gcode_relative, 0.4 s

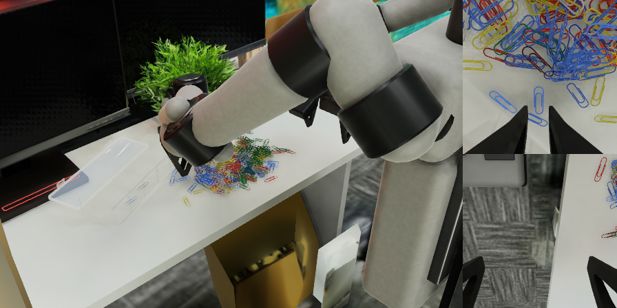R 297 -178 144, -3 1 -100, 100 0 -3, 89. L 522 27 29, -1 0 -100, -96 30 1, 18. Camera -270 646 773, 59 -57 -58, -70 -72 0

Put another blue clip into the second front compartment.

T2 G91 G1 X-0.8 Y0.6 Z-16.9 A0.1 B0.1 C-0.1 S19.6
